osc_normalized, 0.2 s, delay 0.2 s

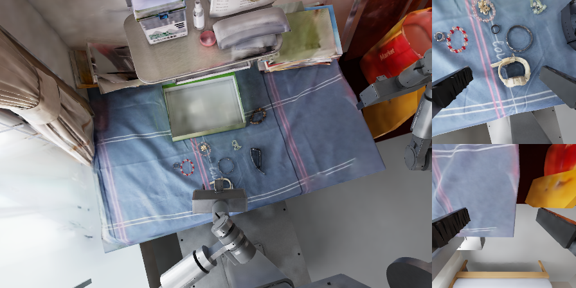R 415 -528 201, 0 -1 -100, 3 -100 1, 96. L 296 31 70, 39 -9 -92, -24 -97 -1, 96. Camera 225 65 1198, 19 -6 -98, -27 -96 0

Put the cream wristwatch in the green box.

[0.000, 0.000, 0.000, 0.000, 0.000, 0.000, -1.00, 0.000, 0.000, 0.000, 0.000, 0.000, 0.000, -1.00]
